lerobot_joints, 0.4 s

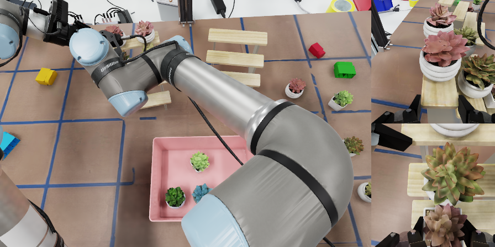R joints 127 -43 64 -131 -100 26, 633 216 130, 36 6 -93, 17 -99 0, 51. L joints -71 -126 -79 -76 41 105, 744 283 177, 13 -76 -64, -98 -17 0, 51. Camera 165 -18 802, 41 3 -91, -1 -100 -4
{"right_j1.pos": 127.4, "right_j2.pos": -43.0, "right_j3.pos": 63.8, "right_j4.pos": -130.5, "right_j5.pos": -100.5, "right_j6.pos": 25.6, "right_grip.pos": 58, "left_j1.pos": -70.6, "left_j2.pos": -126.2, "left_j3.pos": -79.1, "left_j4.pos": -75.9, "left_j5.pos": 40.9, "left_j6.pos": 105.0, "left_grip.pos": 59}

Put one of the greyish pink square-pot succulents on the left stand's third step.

{"right_j1.pos": 127.3, "right_j2.pos": -41.8, "right_j3.pos": 63.2, "right_j4.pos": -131.4, "right_j5.pos": -100.8, "right_j6.pos": 25.4, "right_grip.pos": 85, "left_j1.pos": -70.6, "left_j2.pos": -126.2, "left_j3.pos": -79.1, "left_j4.pos": -75.9, "left_j5.pos": 40.9, "left_j6.pos": 105.0, "left_grip.pos": 13}
